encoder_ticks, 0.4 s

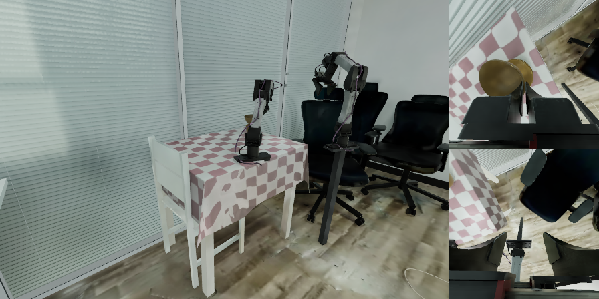R joints -11 85 109 -87 -5 -10, 272 -353 309, 47 0 -88, 1 -100 1, 87. L joints -38 133 130 -60 -23 -17, 452 39 138, 57 6 -82, -19 -96 -20, 4. Camera -967 801 434, 89 -31 -33, -32 -95 1
1925,3015,3292,1057,1992,1933,87,1621,3561,3524,1366,1785,1854,4

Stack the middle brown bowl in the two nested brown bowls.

1925,3015,3292,1057,1992,1933,87,1607,3594,3579,1306,1761,1844,0
